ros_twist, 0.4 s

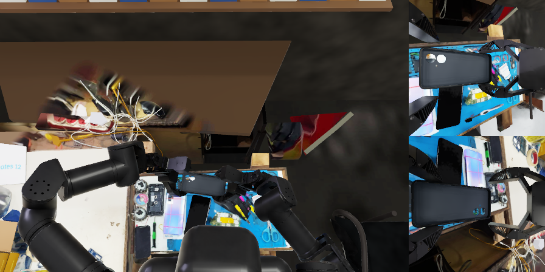R 368 -25 92, 10 66 -74, 99 -15 0, 81. L 382 74 108, -9 -56 -82, -99 16 0, 94. Camera 51 28 1289, 41 -1 -91, -1 -100 1

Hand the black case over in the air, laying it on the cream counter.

right_twist: {linear: {x: 0.000, y: 0.000, z: 0.000}, angular: {x: 0.00, y: 0.00, z: 0.00}}
right_gripper: {position: 0.056}
left_twist: {linear: {x: -0.003, y: -0.016, z: -0.024}, angular: {x: 0.00, y: 0.00, z: 0.00}}
left_gripper: {position: 0.094}
